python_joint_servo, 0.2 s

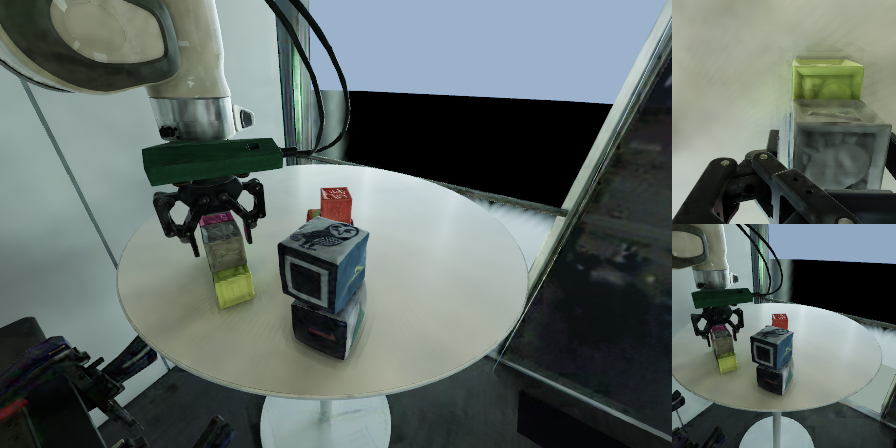R joints 8 -5 -11 -151 -2 146 -65, 422 -22 83, 0 0 -100, -90 43 0, 74. Camera 237 -361 324, 72 48 -49, 57 -82 3
arm.servo_j([0.131, -0.094, -0.194, -2.642, -0.031, 2.546, -1.133])
arm.gripper.move(0.074)

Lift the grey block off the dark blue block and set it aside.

arm.servo_j([0.134, -0.093, -0.192, -2.640, -0.028, 2.545, -1.126])
